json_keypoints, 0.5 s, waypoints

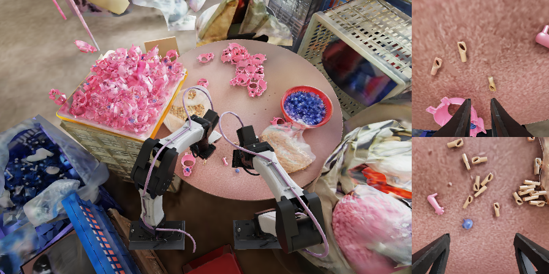R 251 -154 89, 27 -2 -96, -13 -99 -1, 65. L 301 24 57, 0 -1 -100, -64 -77 0, 20. Camera -101 -11 975, 47 2 -88, -1 -100 -2
{"right": {"points": [219.1, -151.3, 204.8, 256.7, -111.8, 89.8, 245.9, -196.2, 88.7]}, "left": {"points": [300.7, 24.8, 177.0, 288.0, 8.9, 57.1, 313.6, 39.4, 57.0]}}

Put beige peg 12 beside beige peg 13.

{"right": {"points": [224.2, -216.8, 240.0, 258.8, -165.1, 123.7, 247.3, -273.8, 123.3]}, "left": {"points": [334.8, 42.5, 172.3, 316.6, 31.4, 52.4, 350.5, 54.5, 52.2]}}
